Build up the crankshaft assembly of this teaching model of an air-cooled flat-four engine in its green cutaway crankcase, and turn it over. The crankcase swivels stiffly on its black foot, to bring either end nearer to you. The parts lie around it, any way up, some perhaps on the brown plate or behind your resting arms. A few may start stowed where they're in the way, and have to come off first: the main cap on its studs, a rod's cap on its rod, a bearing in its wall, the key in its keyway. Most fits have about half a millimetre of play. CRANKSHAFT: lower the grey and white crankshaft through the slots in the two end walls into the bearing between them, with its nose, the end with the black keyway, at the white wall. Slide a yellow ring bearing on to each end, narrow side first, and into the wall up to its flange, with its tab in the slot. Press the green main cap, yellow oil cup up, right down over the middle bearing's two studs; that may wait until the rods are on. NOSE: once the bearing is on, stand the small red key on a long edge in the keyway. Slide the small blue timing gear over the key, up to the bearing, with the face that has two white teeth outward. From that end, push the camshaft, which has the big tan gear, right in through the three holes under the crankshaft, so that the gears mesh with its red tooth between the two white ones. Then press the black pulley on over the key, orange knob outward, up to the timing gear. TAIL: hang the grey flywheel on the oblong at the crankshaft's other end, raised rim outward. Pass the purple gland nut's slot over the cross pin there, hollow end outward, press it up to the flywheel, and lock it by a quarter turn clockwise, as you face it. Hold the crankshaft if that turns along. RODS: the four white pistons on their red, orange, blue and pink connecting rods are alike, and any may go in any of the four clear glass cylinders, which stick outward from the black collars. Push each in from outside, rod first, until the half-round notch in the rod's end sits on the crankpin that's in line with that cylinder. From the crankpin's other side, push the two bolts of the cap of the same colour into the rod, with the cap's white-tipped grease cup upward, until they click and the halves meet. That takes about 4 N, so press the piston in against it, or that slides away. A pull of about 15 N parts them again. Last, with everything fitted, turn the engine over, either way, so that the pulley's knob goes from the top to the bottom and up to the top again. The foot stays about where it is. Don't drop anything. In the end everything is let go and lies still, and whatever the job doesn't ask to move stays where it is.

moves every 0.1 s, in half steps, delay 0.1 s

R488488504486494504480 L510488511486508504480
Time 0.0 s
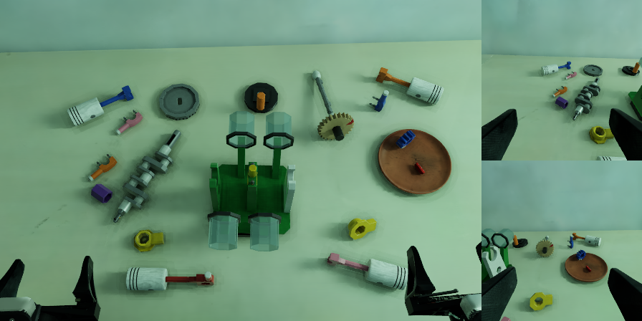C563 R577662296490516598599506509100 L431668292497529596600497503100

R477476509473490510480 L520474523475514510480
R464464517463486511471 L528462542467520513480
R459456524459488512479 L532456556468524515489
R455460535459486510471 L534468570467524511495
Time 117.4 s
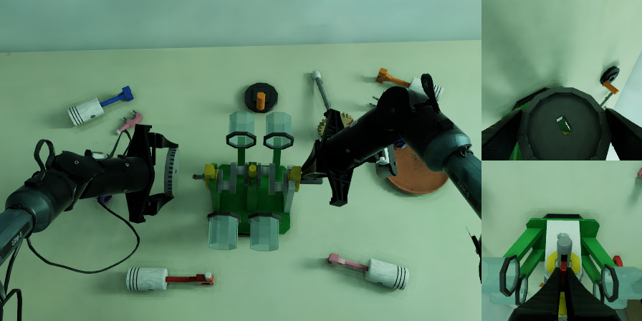C563 R530679333453588501497500400004 L470687337549577542509448585088

L517498490497494494490
L515498492497494494490
L515500492497494494490
L511498494497494494490
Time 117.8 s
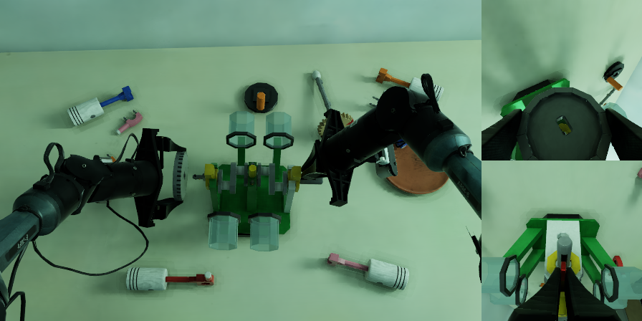C563 R530679333453588501497500400004 L474687335551576540506450586088

L506498497499494496490
hold
hold
hold
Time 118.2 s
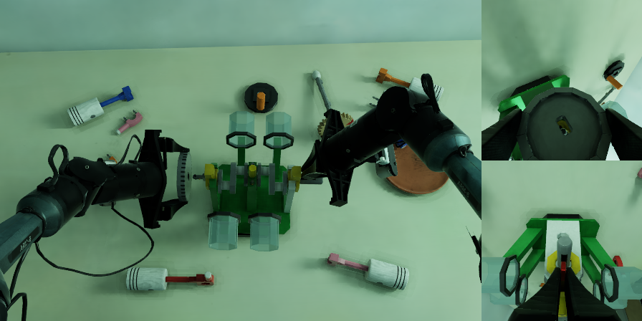C563 R530679333453588501497500400004 L475687335552575541503451587088

hold
hold
hold
hold
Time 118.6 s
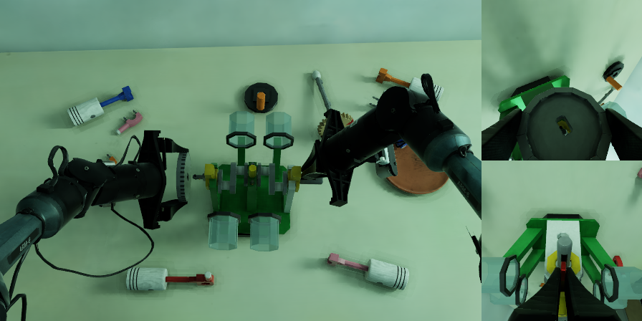C563 R530679333453588501497500400004 L475687335552575541502451587088

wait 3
R498506498
R497510494
R498508498
R496504503
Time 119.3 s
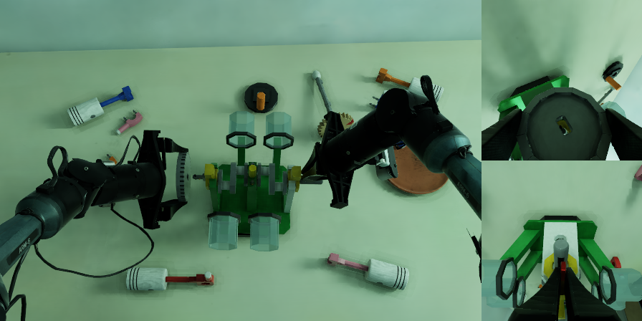C563 R530680332453588500498499400004 L475687335551575541502451587088

R495502507
R495502509
R495502509
R495502509
R495502507
R497502505
R496504503
R496504499
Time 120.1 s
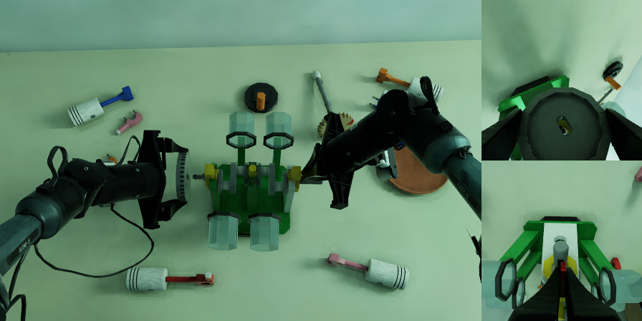C563 R530680332453588500498499400004 L475687335551575541502451587088

R496504499
R496504501
R496504503
R497504505
R497504505
R497504505
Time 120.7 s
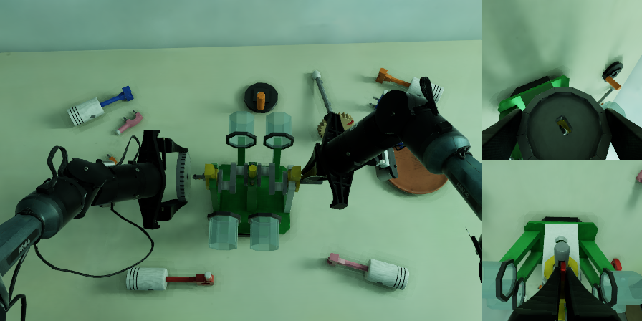C563 R530681332453588500498500400004 L475687335551575541502451587088

R496504503
R496506501
R496506501
R498504500
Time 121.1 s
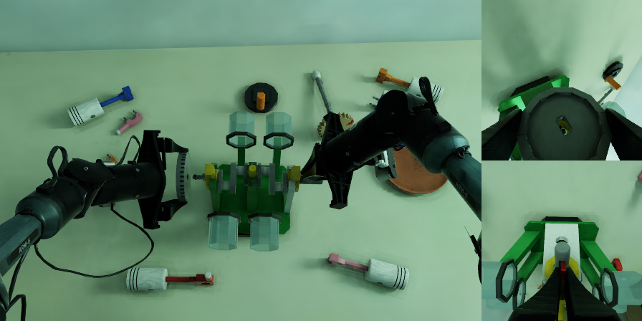C563 R530681332453588501498500400004 L475687335551575541502451587088

R498504498
R497504496
R499504496
R500504498
R500504498
R500504498
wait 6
L506500499
L512500498
L512500500
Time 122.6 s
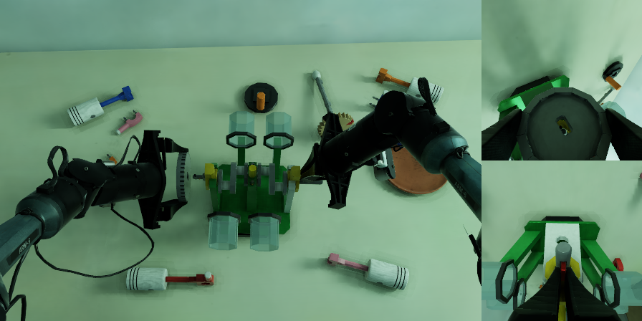C563 R530681332453588501498500400004 L475687335551575541502450587088

L510500501
L508500501
L510500501
L510500503
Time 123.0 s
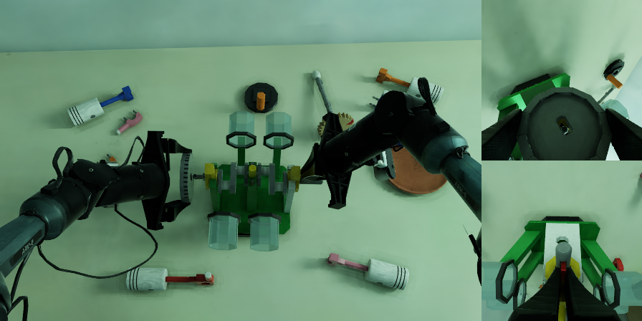C563 R530681332453588501498500400004 L476687334551575541502451587088

L510500503
L514500502
L517498504
L515500504
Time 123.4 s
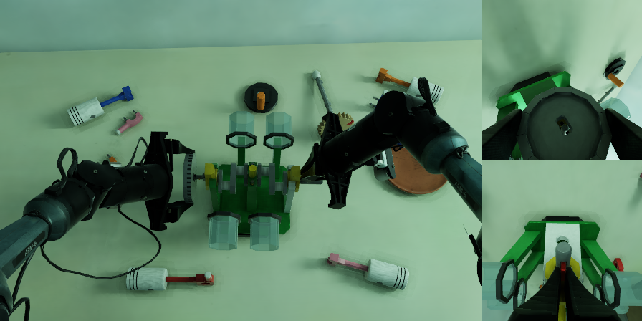C563 R530681332453588501498500400004 L478687334551575542502450587088

L517498504
L521500503
L519500503
L518502501
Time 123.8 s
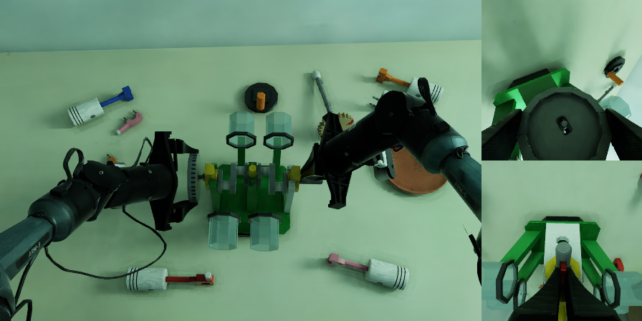C563 R530681333453588501498500400004 L480686334551575542501450587088

L521502503
L519500503
L519502503
L521504503
